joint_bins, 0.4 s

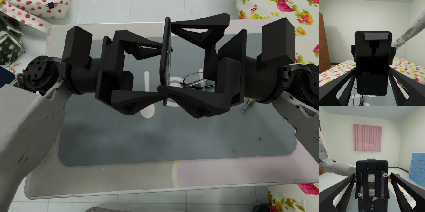R joints -25 -45 57 95 -59 27 52, 467 1 224, -1 95 31, 100 0 3, 86. L joints 0 17 -16 -91 31 -10 74, 468 13 177, 5 -96 27, -100 -5 -3, 75. Camera 320 -7 494, 28 5 -96, 13 -99 -2

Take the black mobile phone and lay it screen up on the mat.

129 128 128 127 127 129 129 254 129 128 127 128 128 128 128 97
